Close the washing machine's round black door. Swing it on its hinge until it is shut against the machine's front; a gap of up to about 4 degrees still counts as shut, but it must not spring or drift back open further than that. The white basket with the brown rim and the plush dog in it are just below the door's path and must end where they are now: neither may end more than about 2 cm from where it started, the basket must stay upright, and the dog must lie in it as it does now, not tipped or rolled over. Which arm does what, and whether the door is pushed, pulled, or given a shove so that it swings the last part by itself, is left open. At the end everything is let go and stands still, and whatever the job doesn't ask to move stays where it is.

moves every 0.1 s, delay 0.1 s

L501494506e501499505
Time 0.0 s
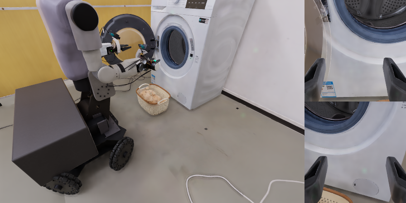C537 R510570445563504577577495437042e449563386 L462569509581502559559506419041e394563457

L504478521503498499500e503497519
L506454539506497498500e507492536
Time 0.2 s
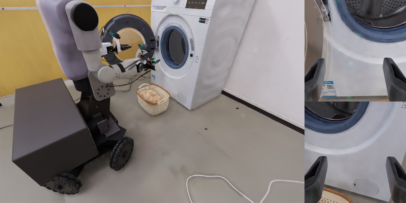C537 R510570445563504577577495437042e449563386 L462566512580502560560506420041e394562461

L506432549508496497500e509484548
L502414552509494496500e509475555
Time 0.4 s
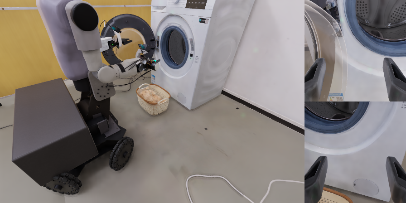C537 R510570445563504577577495437042e449563386 L463549526577497563563510423041e396558474

L496404546508494496500e507466554
L489402535507495495500e504461548
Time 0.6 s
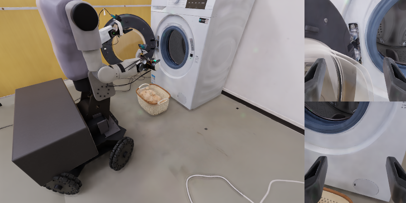C537 R510570445563504577577495437042e449563386 L462529535575492566567512426041e397551484

L484411524506496495500e500461538
L483431514504496496500e497467527
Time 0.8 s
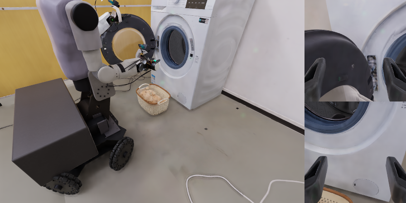C537 R510570445563504577577495437042e449563386 L459515539573488568569512428041e397545490

L488457506502498497500e497479515
L495483501e499492505
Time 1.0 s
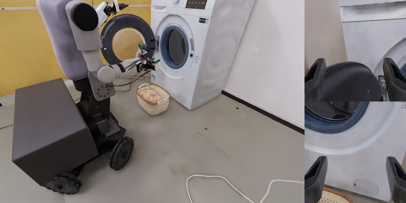C537 R510570445563504577577495437042e449563386 L456505540571486569570511430041e397540494

L499496500
hold
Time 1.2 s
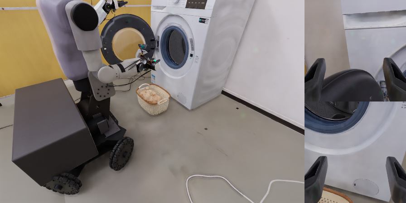C537 R510570445563504577577495437042e449563386 L456505540571485569570511430041e397539494

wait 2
L498500504499498500500e500499501
L491503514495495501500e500497502
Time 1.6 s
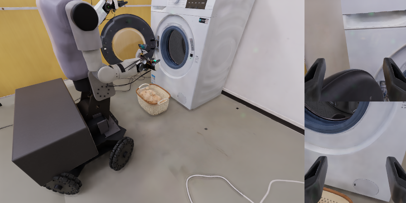C537 R510570445563504577577495437042e449563386 L455505542570487570571510431041e397539495

L481507528490491502500e500495503
L471511539485487501500e500493504
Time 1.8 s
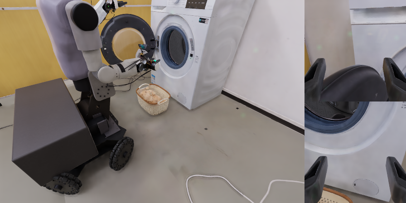C537 R510570445563504577577495437042e449563386 L451507549564495576577505436041e397538495

L463516544479485500500e499491505
L457522544475484498500e499489506
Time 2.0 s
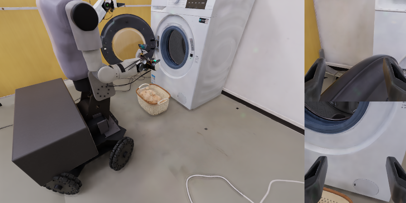C537 R510570445563504577577495437042e449563386 L445510556558505582582498442041e397537496

L453527540472484496500e498489506
L452532533469485494500e498488506
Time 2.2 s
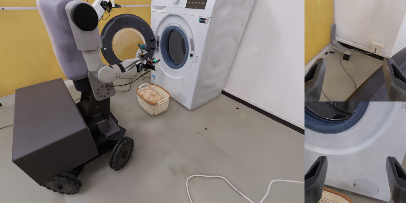C537 R510570445563504577577495437042e449563386 L435516564548521585588485454041e396534497

L456535523467488491500e497488505
L463537513467491489500e497488505
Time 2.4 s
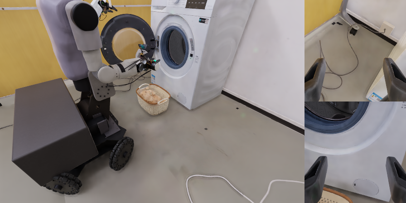C537 R510570445563504577577495437042e449563386 L425524570542540582590470468041e396532498

L471536504469494488500e497489504
L480532497471496487500e497490504
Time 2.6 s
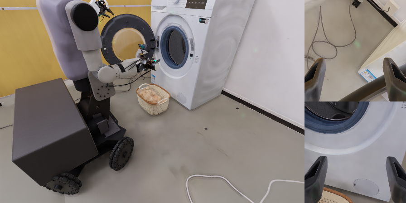C537 R510570445563504577577495437042e449563386 L419533571542555572588457481041e395529499

L488527493474498487500e497491503
L494521491479500488500e498492503
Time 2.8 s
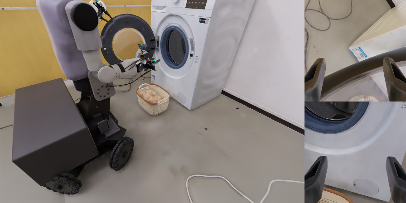C537 R510570445563504577577495437042e449563386 L416540568549565558582444494041e395527500

L497514492485501490500e498494502
L499507495491501494500e498496501
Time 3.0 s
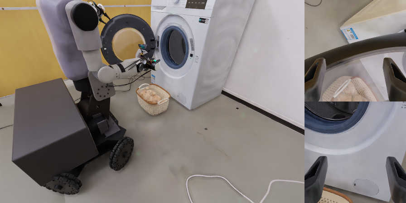C537 R510570445563504577577495437042e449563386 L416542567552567553579439499041e394526500

L500502498497500498500e499498501
hold
